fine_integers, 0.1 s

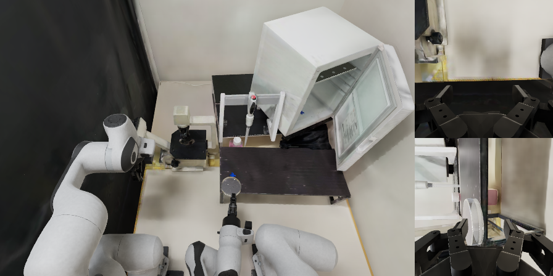R 220 -111 167, 91 -15 -38, -37 4 -93, 53. L 320 276 314, -3 1 -100, -100 3 3, 85. Camera -105 -15 1177, 55 1 -83, -2 -100 -3
22028,-11060,16733,-14028,16189,-11141,5303,31972,27552,31372,21726,-22475,-443,8498

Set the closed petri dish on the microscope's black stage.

22968,-9680,17596,-13449,15680,-11344,5317,31969,27553,31369,21726,-22473,-444,8499
